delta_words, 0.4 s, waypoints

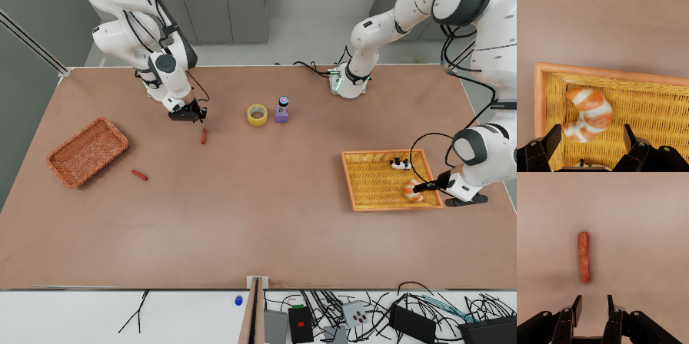R -319 867 584, 0 100 1, -100 0 3, 37. L 693 837 211, 0 100 1, -99 0 -13, 81. Camera 938, -1 94 33, 100 1 0

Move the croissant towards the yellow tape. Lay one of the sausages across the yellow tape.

R right 17 down 7 near 51 ccw 2 open 1 L left 1 down 54 away 7 cw 3 close 1
